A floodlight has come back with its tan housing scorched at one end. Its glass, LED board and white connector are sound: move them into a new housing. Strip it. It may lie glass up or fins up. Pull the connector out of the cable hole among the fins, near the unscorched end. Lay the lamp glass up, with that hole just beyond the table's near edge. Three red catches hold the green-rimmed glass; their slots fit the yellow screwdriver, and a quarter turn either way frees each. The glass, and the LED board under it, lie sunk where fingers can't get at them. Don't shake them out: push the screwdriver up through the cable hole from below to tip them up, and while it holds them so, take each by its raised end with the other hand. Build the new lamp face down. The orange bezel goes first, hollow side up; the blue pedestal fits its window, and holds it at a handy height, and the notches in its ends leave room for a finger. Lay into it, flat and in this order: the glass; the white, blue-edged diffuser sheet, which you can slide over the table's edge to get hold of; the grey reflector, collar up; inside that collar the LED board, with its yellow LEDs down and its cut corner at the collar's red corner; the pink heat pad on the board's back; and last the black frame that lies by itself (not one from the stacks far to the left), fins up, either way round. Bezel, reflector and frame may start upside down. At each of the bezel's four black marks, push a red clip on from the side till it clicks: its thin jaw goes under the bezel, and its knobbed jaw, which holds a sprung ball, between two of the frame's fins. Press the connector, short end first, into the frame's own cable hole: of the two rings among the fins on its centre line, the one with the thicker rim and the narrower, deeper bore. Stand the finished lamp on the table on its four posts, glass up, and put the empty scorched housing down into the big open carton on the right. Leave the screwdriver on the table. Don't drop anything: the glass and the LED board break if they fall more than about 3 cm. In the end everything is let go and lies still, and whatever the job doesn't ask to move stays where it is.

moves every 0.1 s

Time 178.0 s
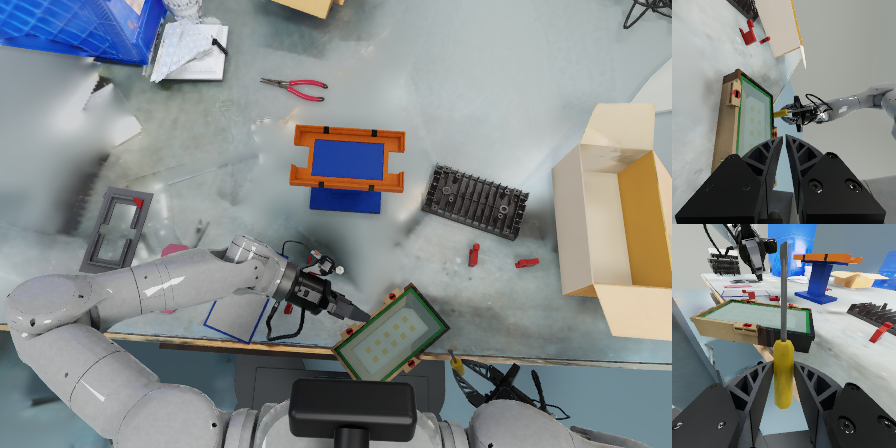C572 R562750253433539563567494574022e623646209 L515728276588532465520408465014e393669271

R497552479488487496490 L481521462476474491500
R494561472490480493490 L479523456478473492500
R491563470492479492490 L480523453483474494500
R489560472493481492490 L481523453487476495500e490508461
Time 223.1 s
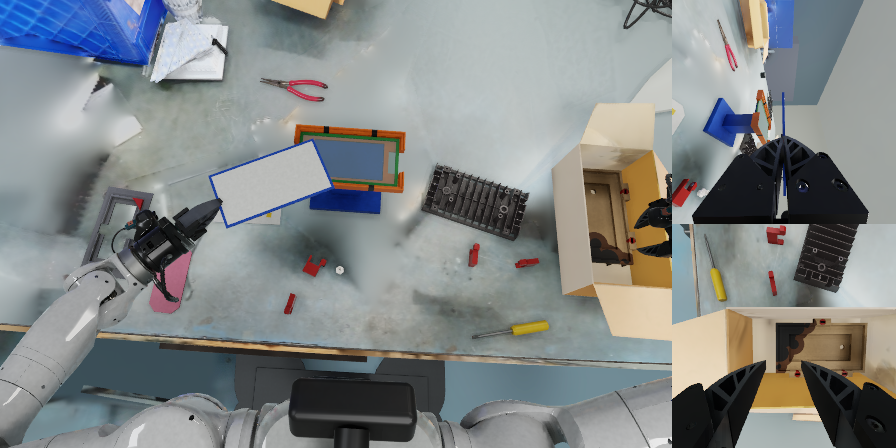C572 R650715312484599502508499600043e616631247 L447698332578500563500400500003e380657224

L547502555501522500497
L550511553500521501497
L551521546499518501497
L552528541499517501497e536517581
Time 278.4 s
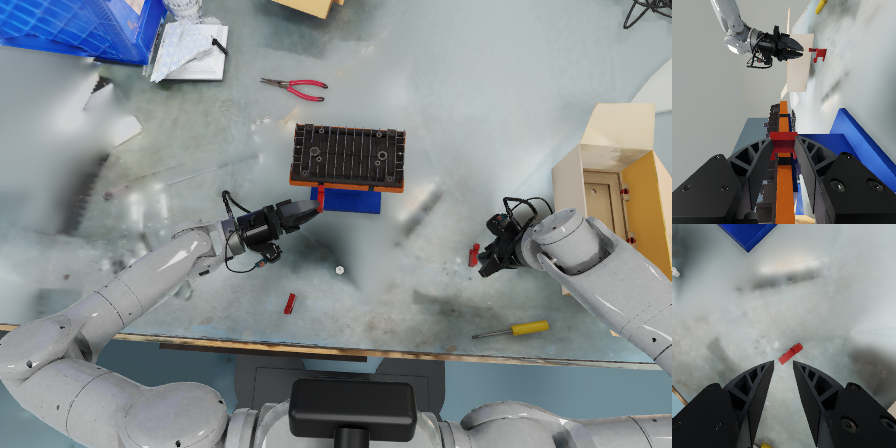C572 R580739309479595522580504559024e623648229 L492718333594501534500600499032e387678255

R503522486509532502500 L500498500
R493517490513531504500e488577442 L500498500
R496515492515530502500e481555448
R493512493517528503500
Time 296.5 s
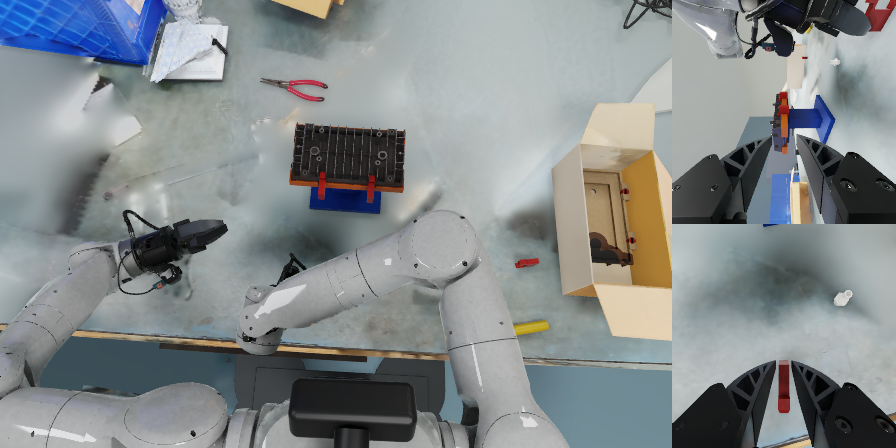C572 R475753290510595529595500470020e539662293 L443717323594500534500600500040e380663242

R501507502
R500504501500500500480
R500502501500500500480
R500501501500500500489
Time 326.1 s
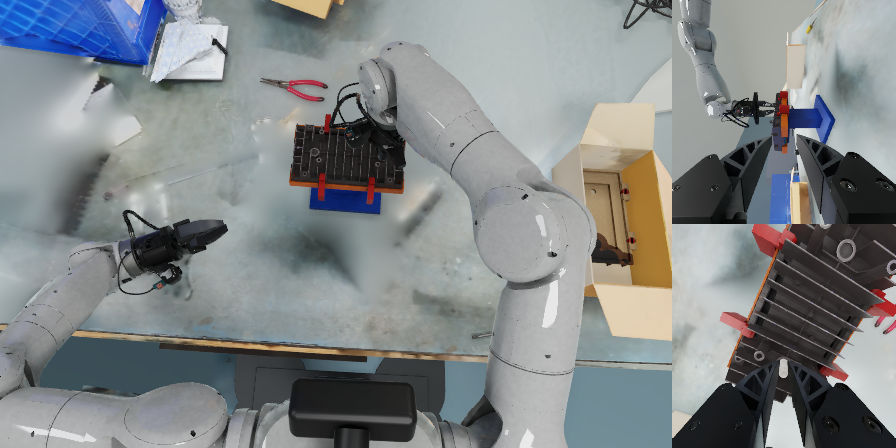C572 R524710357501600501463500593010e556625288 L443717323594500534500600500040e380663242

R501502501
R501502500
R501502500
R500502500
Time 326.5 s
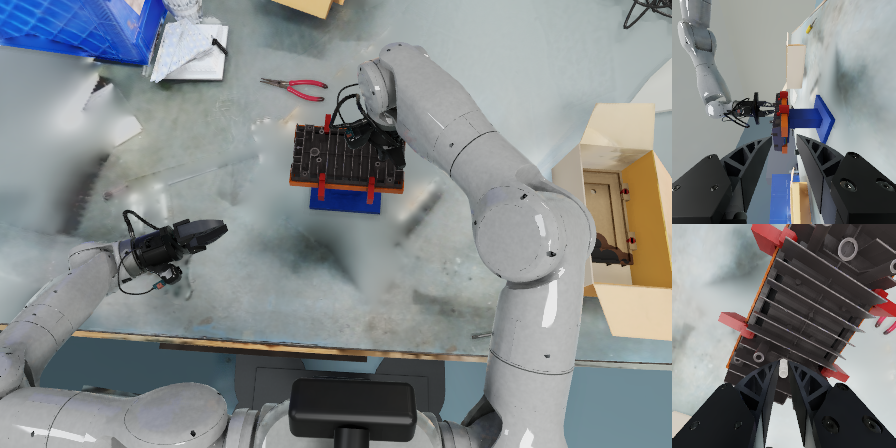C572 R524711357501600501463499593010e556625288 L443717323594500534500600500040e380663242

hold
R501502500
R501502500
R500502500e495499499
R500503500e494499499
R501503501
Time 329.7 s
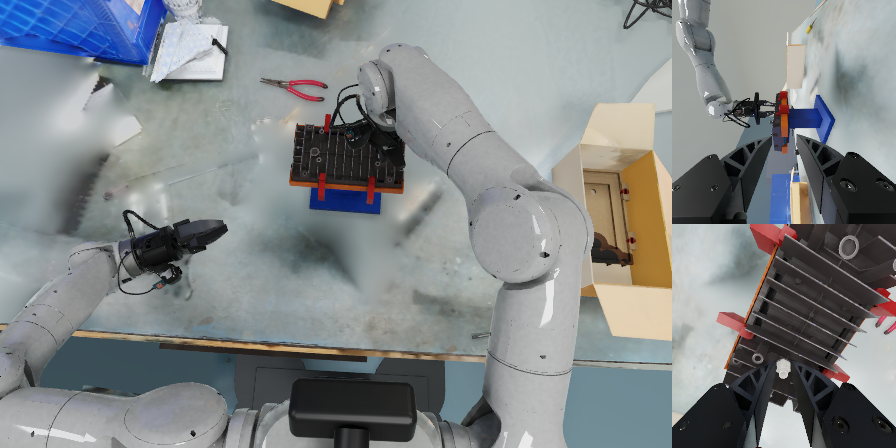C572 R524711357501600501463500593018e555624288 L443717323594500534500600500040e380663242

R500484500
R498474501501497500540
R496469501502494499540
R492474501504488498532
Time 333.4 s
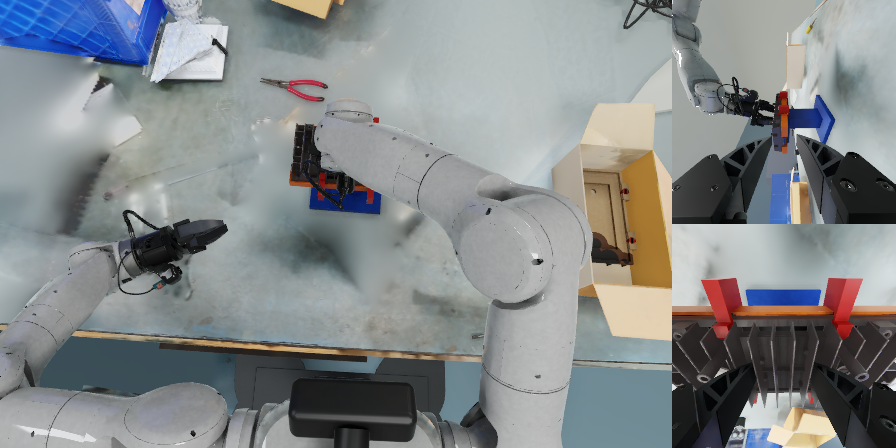C572 R506714359504594533400500509054e549614282 L443717323594500534500600500040e380663242

R500486500
R499474498499500503490
R498463496497501505490
R496460487492504511490
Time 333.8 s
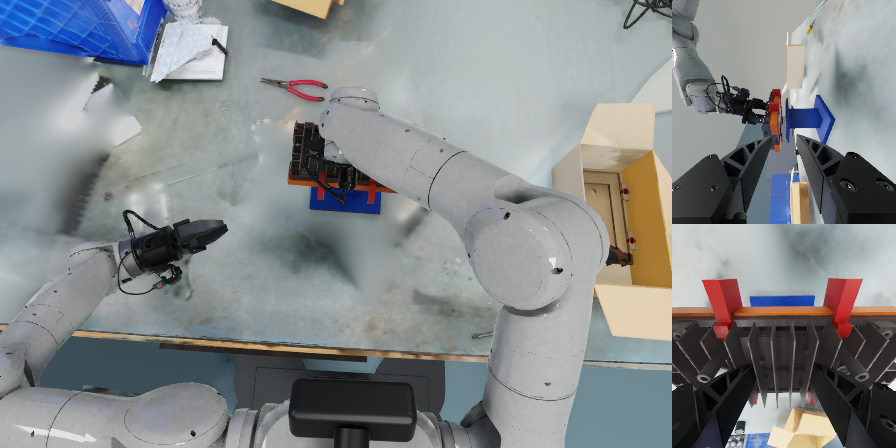C572 R506705355499596527401496511054e552611280 L443717323594500534500600500040e380663242

R494462479487506517490
R493461473482508521490
R493460469480508523490
R491461471479508525490e541506498
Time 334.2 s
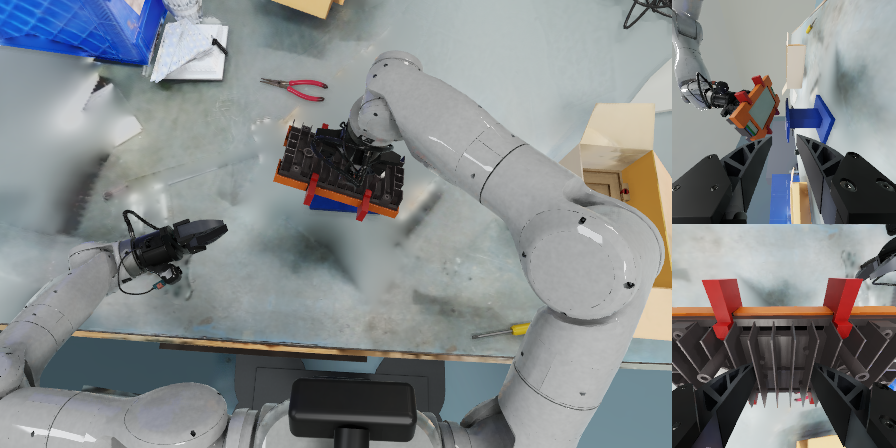C572 R503692342473596502407473525054e565610278 L443717323594500534500600500040e380663242

R491464473479508525490e540512500
R488471474478507526490
R487475475477506526490
R488480478477506525490
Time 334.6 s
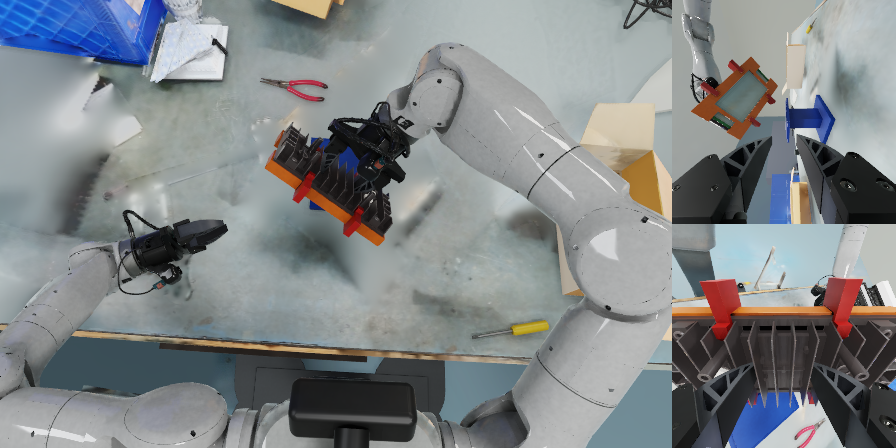C572 R499683331440577478424454546054e578617278 L443717323594500534500600500040e380663242

R488483480477506525490
R487486481476505525490e527538508
R487489482475505525490e525543508
R488489484475505525490
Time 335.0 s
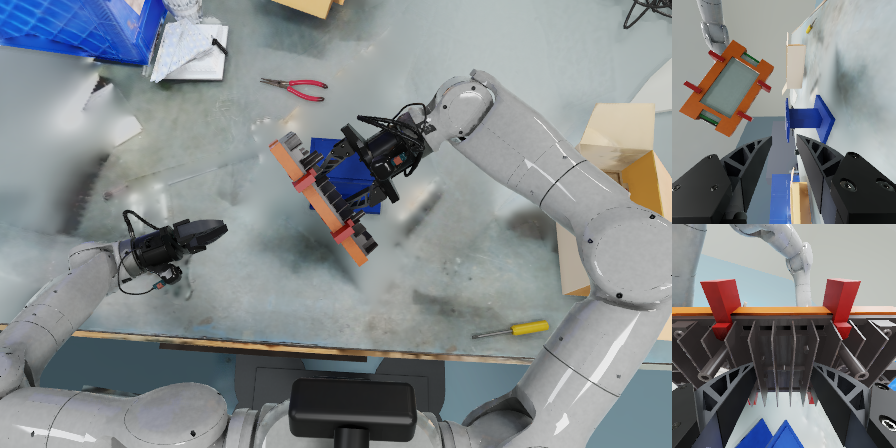C572 R494679323417542463445451568054e587631281 L443717323594500534500600500040e380663242

R490488484475505524490
R492488485474504523490 L505493497500500498495
R493488486473504523490 L510486495499501495495
R495488488473505522490e515546497 L519476492498502491500
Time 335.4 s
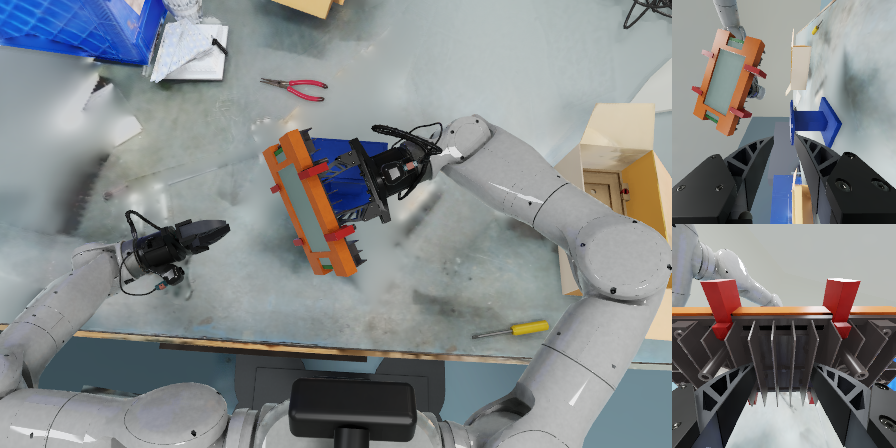C572 R491677317408499461464466587054e593646282 L446713322594495533505600499036e380662242

R498488489473505521490e516546493 L526468489497503488500
R502485493472506521490 L534458485497504485500
R504485495472506520490 L539452484497504483500
R506488495472505519490 L541450483496504482500
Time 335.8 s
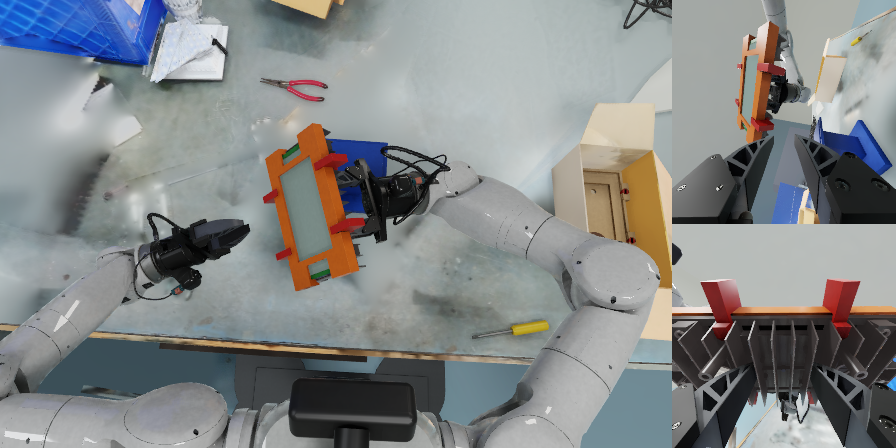C572 R492674315410465474476490597054e598661279 L457699317593479530524597494036e379660240

R508488496472506519490 L541449482496504482500
R509488498476506516490e513529482 L535456485497503484500
R509489498479505513490e512525482 L530462487498503487500
R508489499485503510490 L521473491499502491500
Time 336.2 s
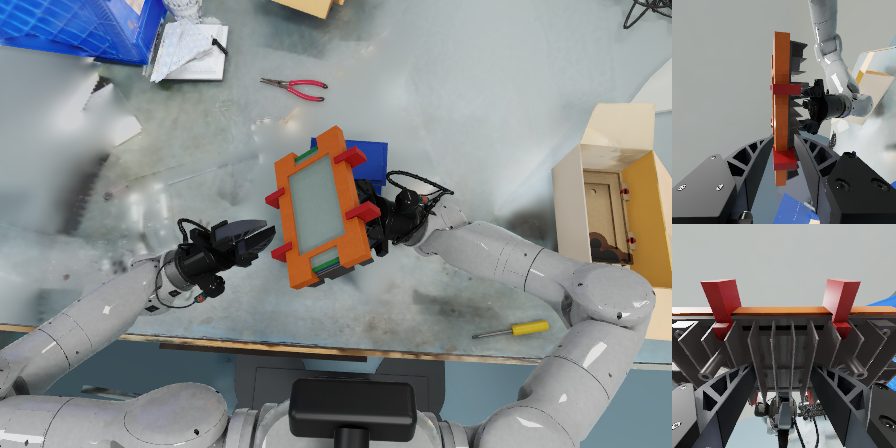C572 R495672314420440499484520597054e602672272 L471681310587461528544589486036e379659239

R506490499490502508490 L516480493499502493500
R502492499496501505490 L508490497500501496500
R500493499 L503496499
R500493499
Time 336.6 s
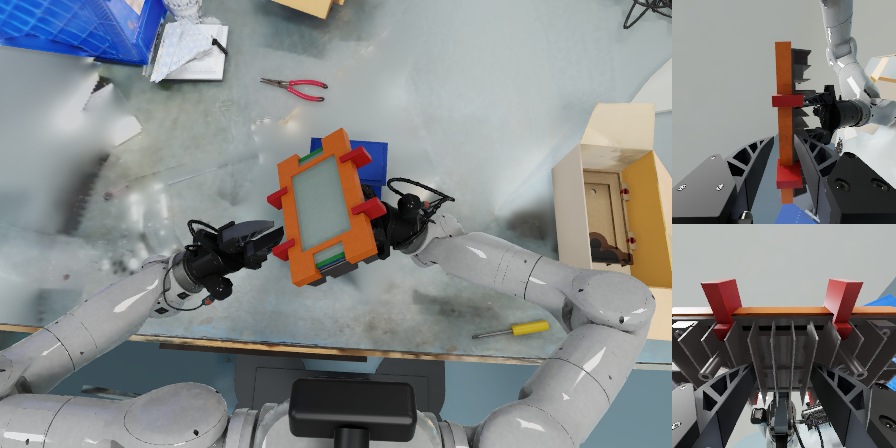C572 R496671314423436506484528595054e603674270 L475676308585455527550585485036e379659240

R500493499
R500493499
R500495499
R500497499
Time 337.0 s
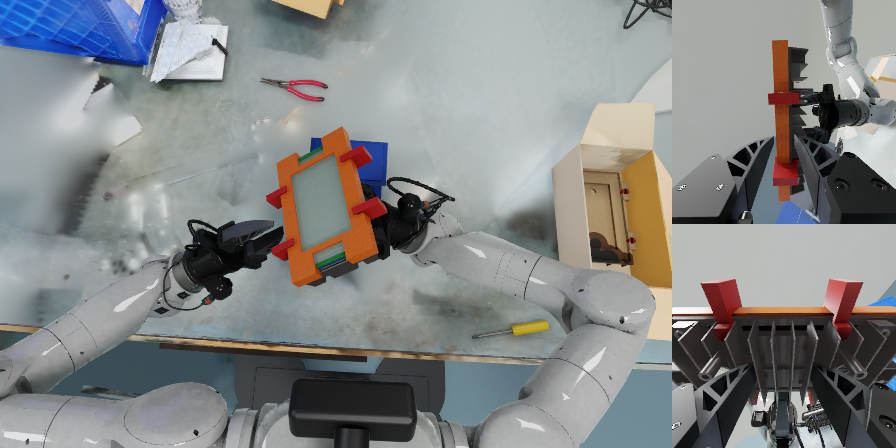C572 R496670314424435506484527595054e603674270 L475676308585455527550585485036e379659240

R500498500
hold
hold
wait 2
L507496503
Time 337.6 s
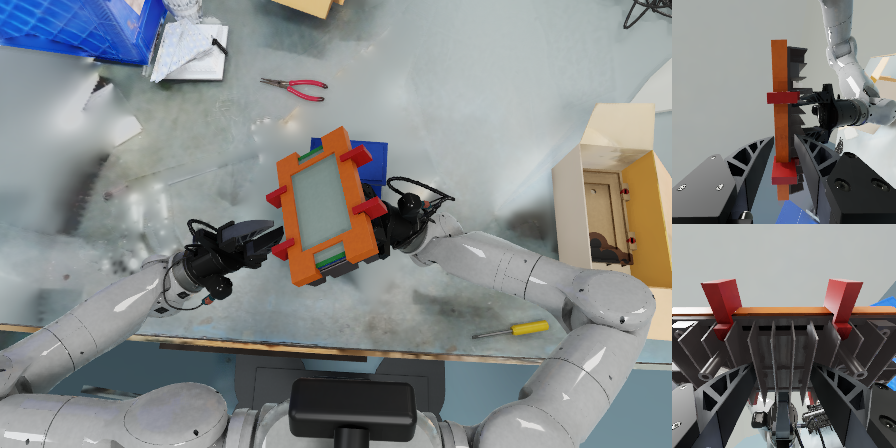C572 R496670314424435505484527595054e603674270 L475676308585455527550586485036e379659240

L513493505
L517490506
L518490506
L514491504
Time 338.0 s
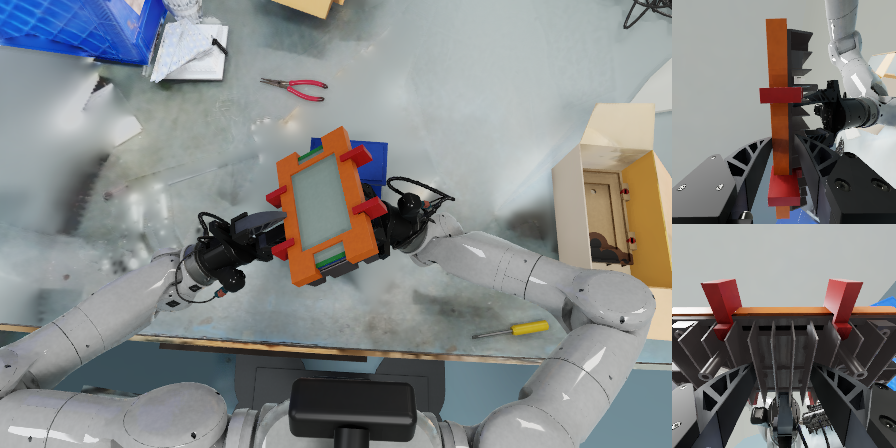C572 R496670314424435505483527595054e603674270 L482673311585455527549586485036e380662242

L510493502
L508496502
L508496502
L505497501499501500464
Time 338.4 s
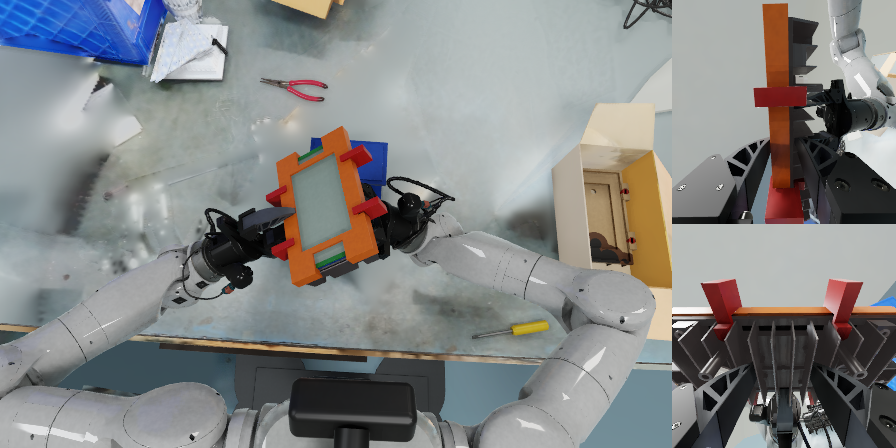C572 R496670314424435505483527595054e603674270 L484671312585455527550586485036e380663243

L502498499499501500464
L501500499500501500477
L501500498500501500476
L501500498500501500476
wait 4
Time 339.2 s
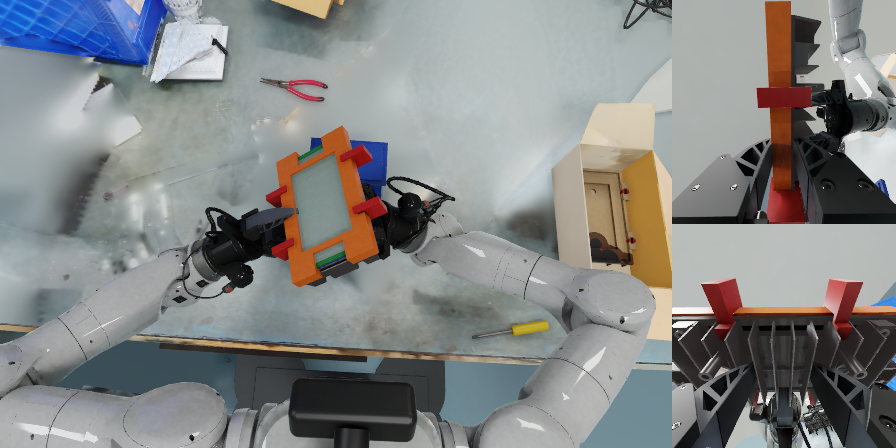C572 R496670314424435505483527595054e603674270 L485671312585455527549586485024e380663243

R500500500500500500514
R500500500500500500506
hold
hold
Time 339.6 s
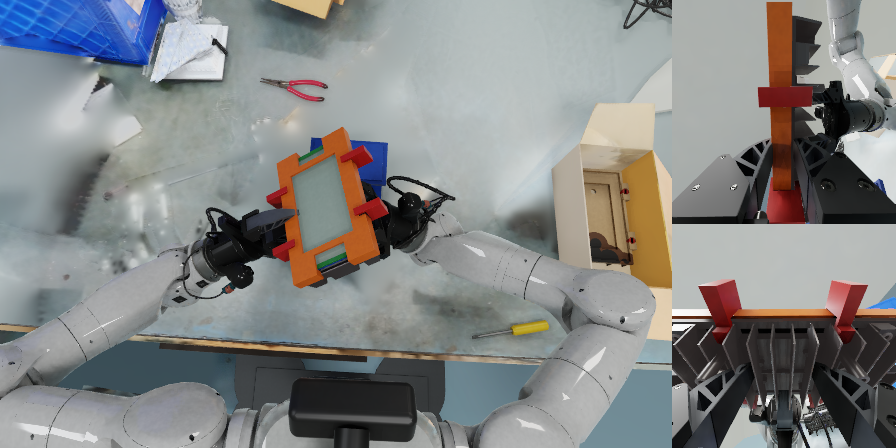C572 R496669314424435505483526595060e603674270 L485671312586456526549586485024e380663243

hold
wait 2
R504505500
R509509500
R515514500
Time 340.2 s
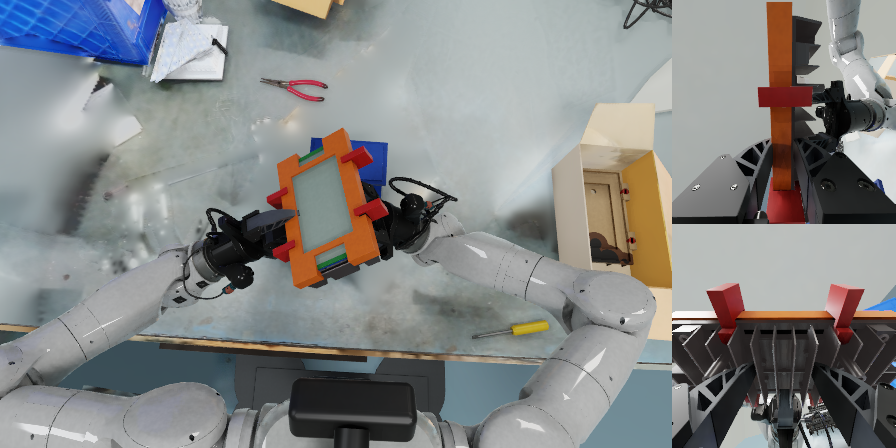C572 R498670313425434504483526595060e603674270 L485672312586456526549586484024e380663243

R518518501 L499498501
R516517501 L499498501
R513514501e505510489 L500498501
R507509500e504508492
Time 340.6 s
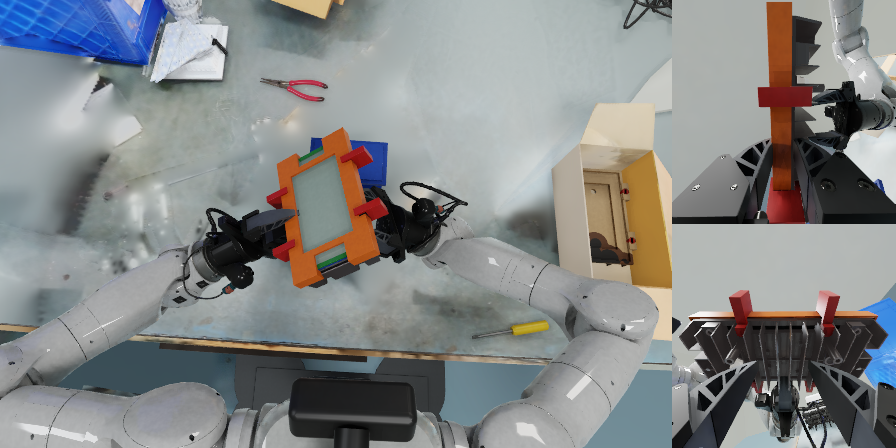C572 R504675313425434505483526595060e605677267 L485672312586456527549586484024e380663243

R504505500
R501503500
R501503500
R501503499
R500503499
R500502499
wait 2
L491499496500497504490
L483497492501495508490
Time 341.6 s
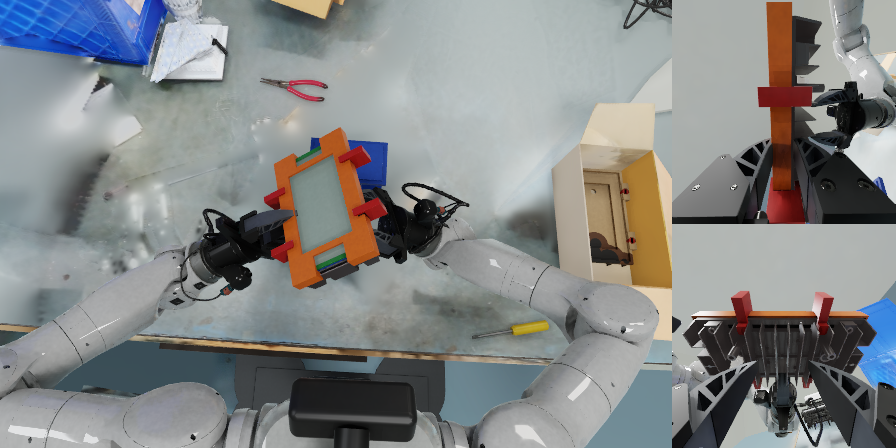C572 R504676313425435505483527595060e605678266 L483671311586458528547587486024e380659240

L468496487502492514490
L459495484503489518490
L451496484503487519490
L449498485503486519490
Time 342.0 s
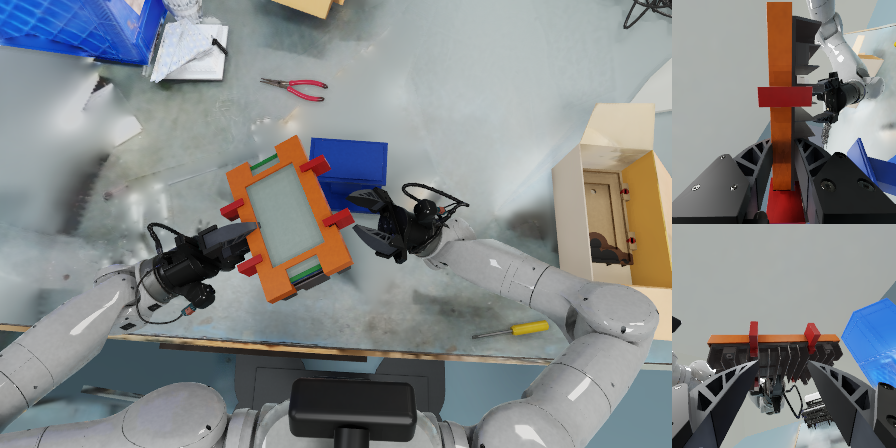C572 R504676313425435505483527595060e605678266 L467669305589477539527596496024e381637223

L446501486502486517490
L445502487502486515490e530447467
L445504488501486514490e530455474
L445508487500485514490
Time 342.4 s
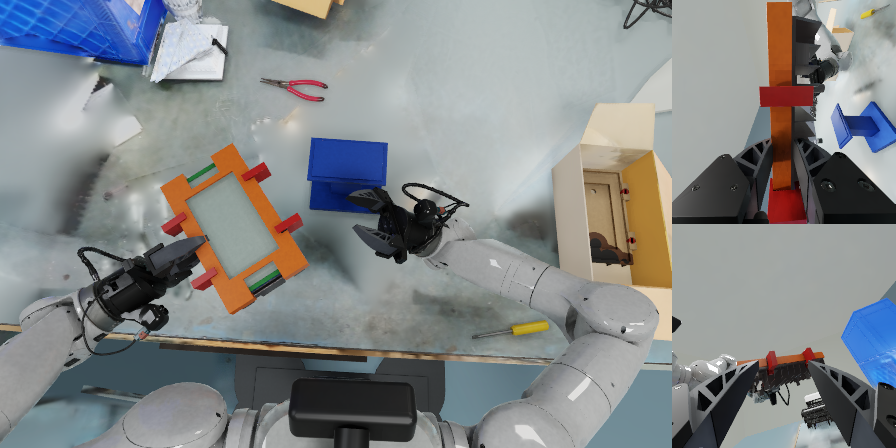C572 R504676313424435505483527595060e605678266 L447669301584493554507600503024e391618209

L444510486500484512490
L444508485501484511490
L446510483501485509490
L447511482500485508490
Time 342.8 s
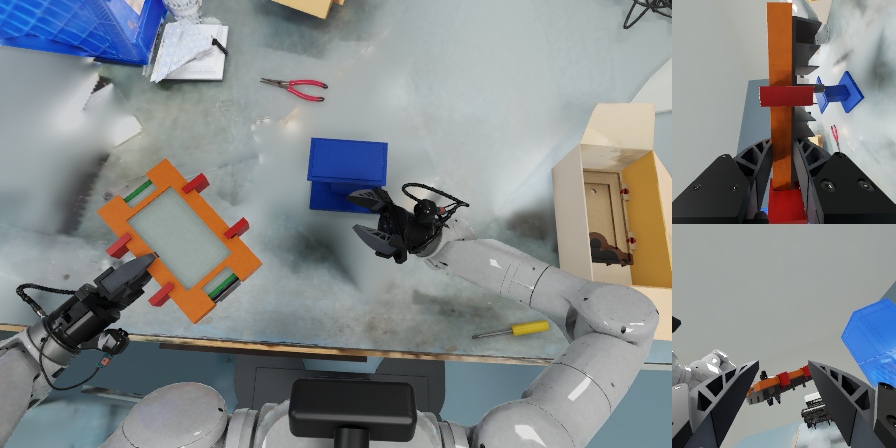C572 R504676313424435505483527595060e605678266 L429672296573501568494600505024e398612202

L449515479500484507490
L450516476500483507490
L454521474500483505490e509507479
L456523472500483504490e506513478
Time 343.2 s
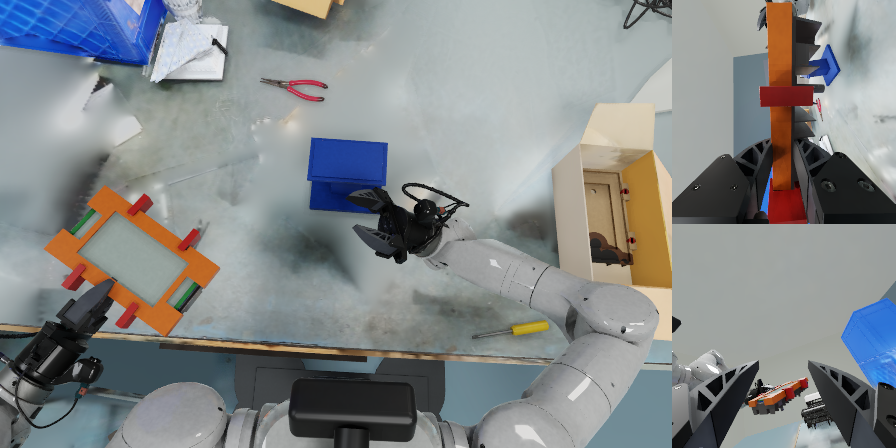C572 R504676313424435505483527595060e605678266 L408681287554507584484599502024e402612196

L463529473501483502490
L468535472501483501490
L479542476500484498490
L485546479500484497490e491532486
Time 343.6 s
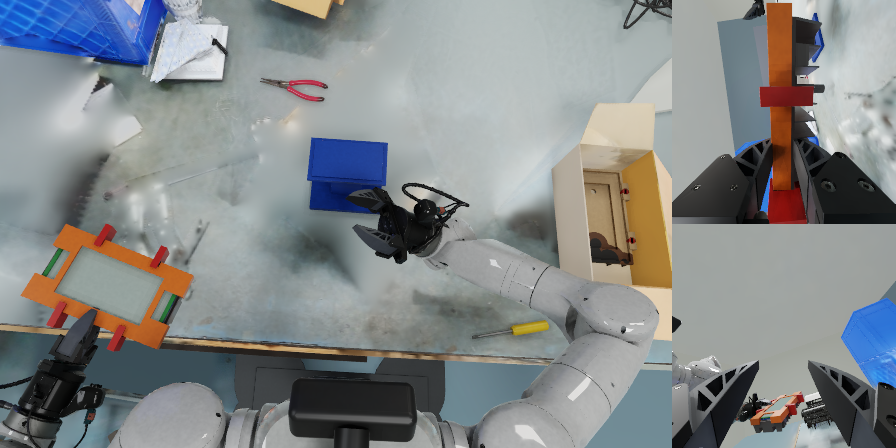C572 R504676313424435505483527595060e605678266 L397695277533507594483599499024e399620191

L495550486501486495490e488539487
L501552491501488495490
L509552499501491494490
L513551502502492494490
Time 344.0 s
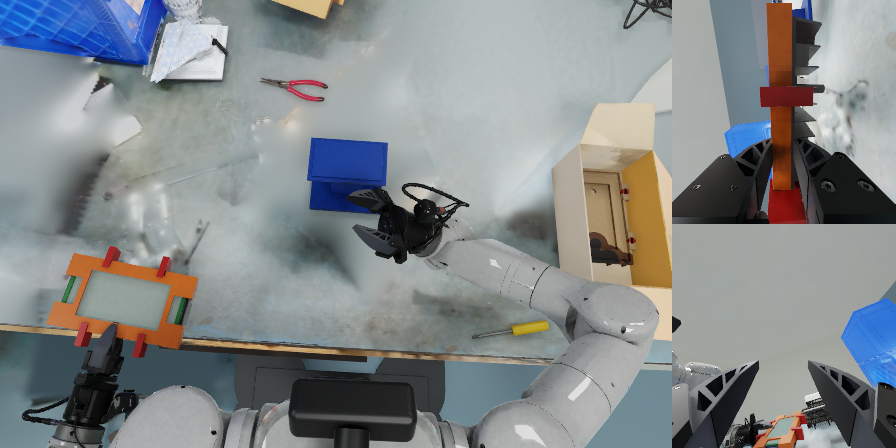C572 R504676313424435505483527595060e605678266 L397714274519505598489599497024e394635188

L518549507502493493490
L520547511502494493490
L518541511503495495490e503553494
L515536510503496496490e510549491
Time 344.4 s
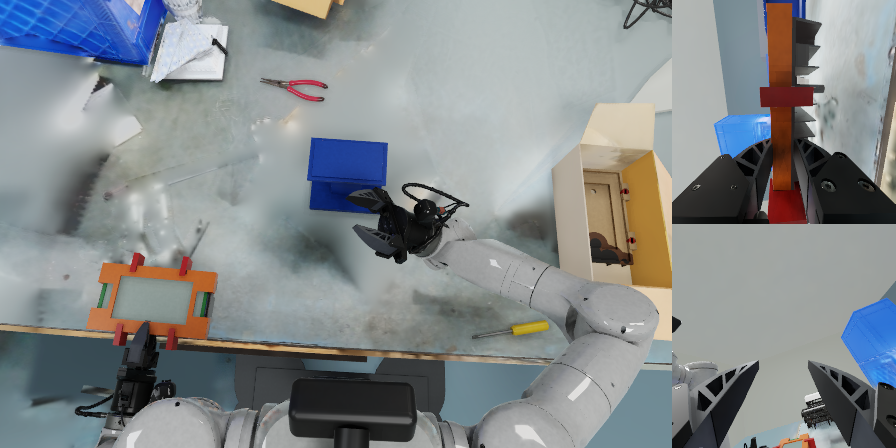C572 R504676313424435505483527595060e605678266 L403733277510503599498600498024e391656189

L509527507502497498490
L505522504
L502512500
L502505499
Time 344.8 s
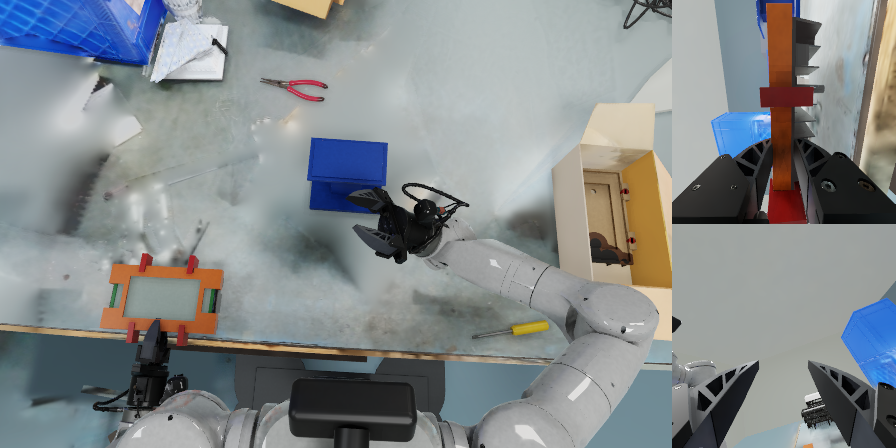C572 R504676313424435505483527595060e605678266 L405742279507501600500600499024e393667188

L502501498
L502501497
L502501497
L502501497
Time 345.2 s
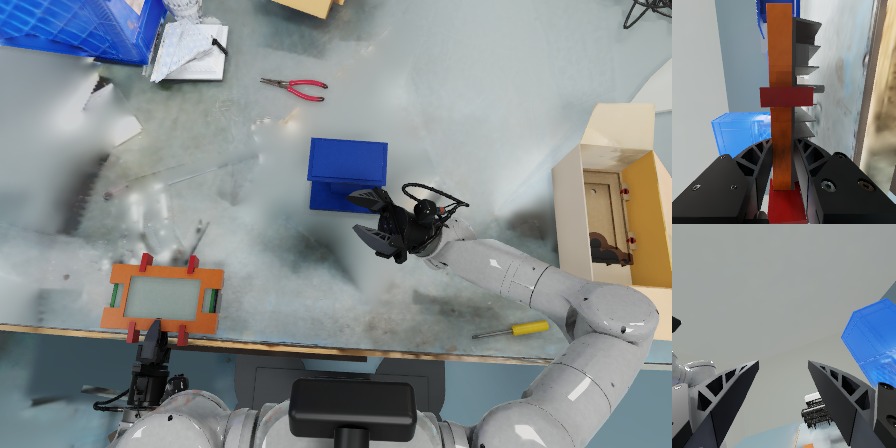C572 R504676313424435505483527595060e605678266 L406742279507501600500600499024e393667188

L501501498
hold
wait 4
L501503499
L501506499
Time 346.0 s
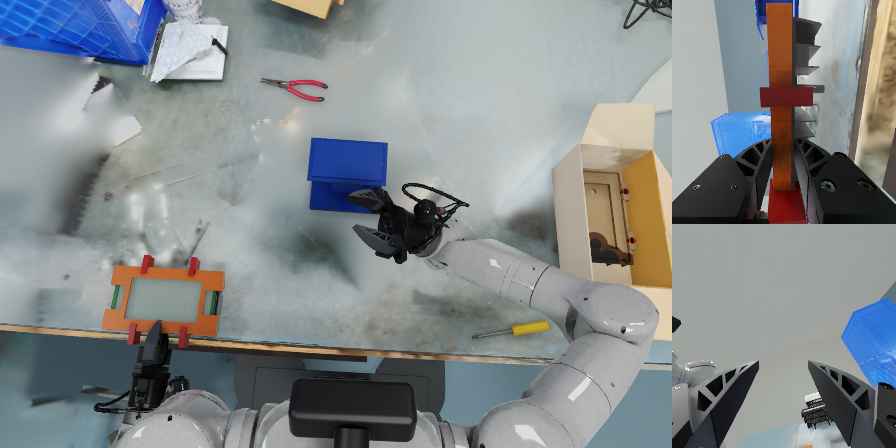C572 R504676313424435505483527595060e605678266 L406743278508501600499600499024e394667187

L501506500
L501505502
L501504502
L500503501e506506495
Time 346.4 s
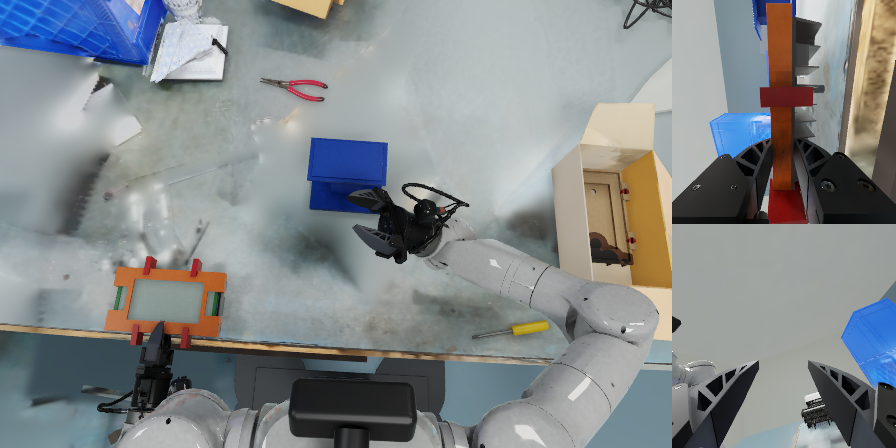C572 R504676313424435505483527595060e605678266 L407745278508501600500600499024e394669187

L500503501e506505495
L498503502
L499502502500499500514
L500501501500499499509
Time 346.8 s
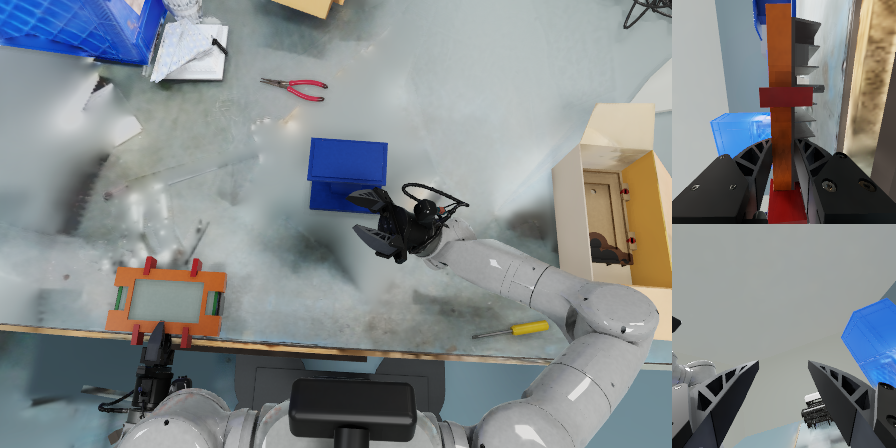C572 R504676313424435505483527595060e605678266 L406745278507500600500600500025e396671186

L500501501500500499507
L499505500
L499505499
L500504499
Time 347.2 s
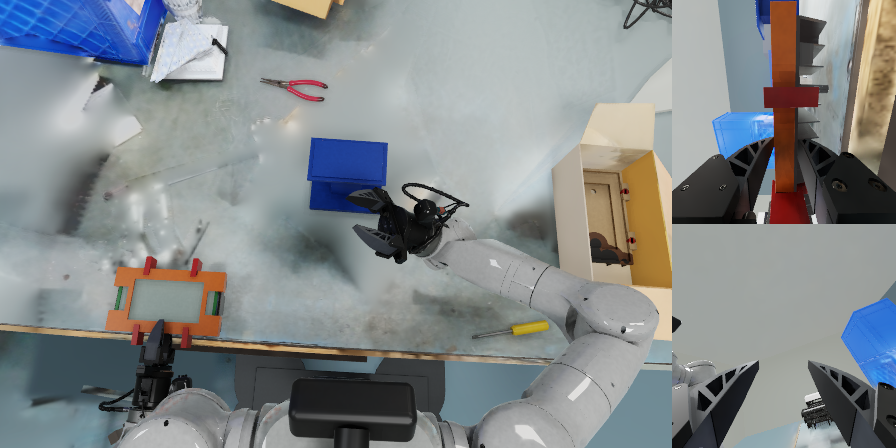C572 R504676313424435505483527595060e605678266 L406745279507499600500600501033e396671186

L500503499
hold
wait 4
L500500494
L500500487
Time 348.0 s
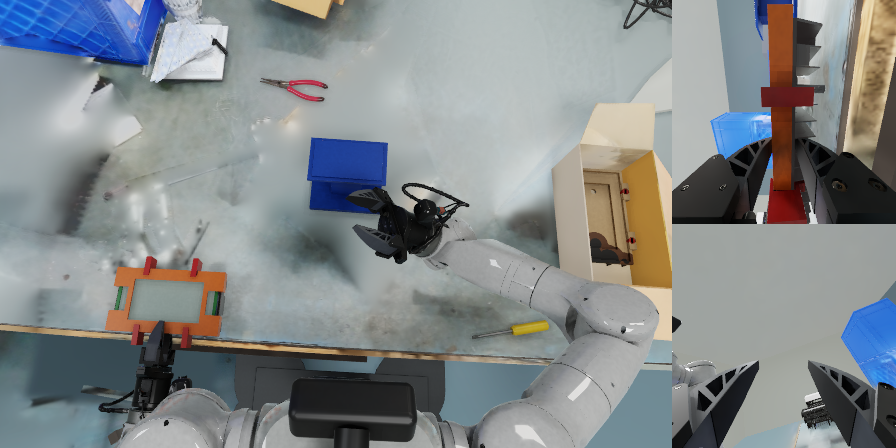C572 R504676313424435505483527595060e605678266 L406745277507500600501600500033e396671186

L499500478
L499501472
L499501467e514494484
L499501466e517494482
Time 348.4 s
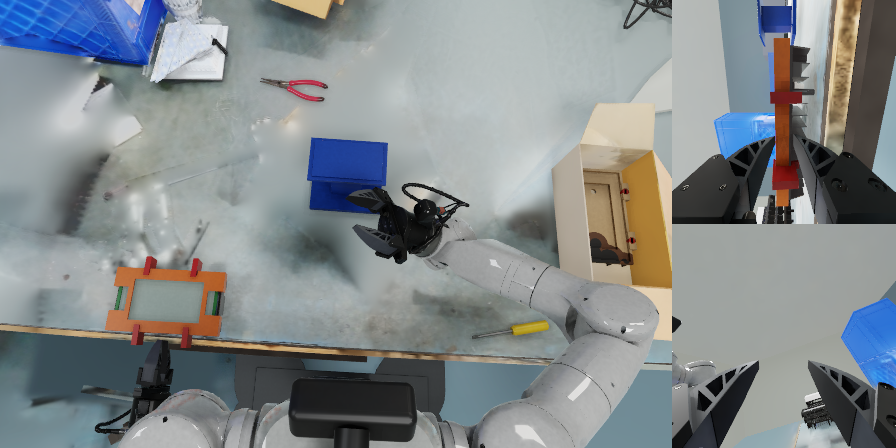C572 R504676313424435505483527595060e605678266 L406745267508500600501600500033e399669182

L497500472
L498500480
L499500490
L500500496e506499494
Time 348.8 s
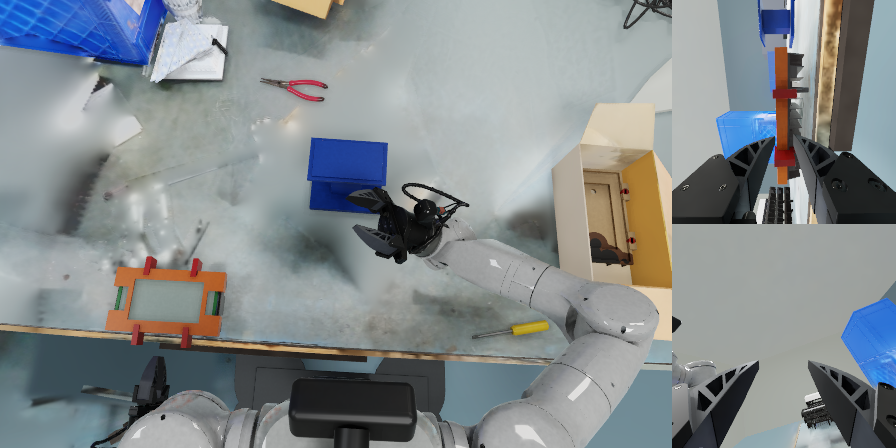C572 R504676313424435505483527595060e605678266 L405746260508500600501600500033e401668179

Le506500495
hold
hold
hold
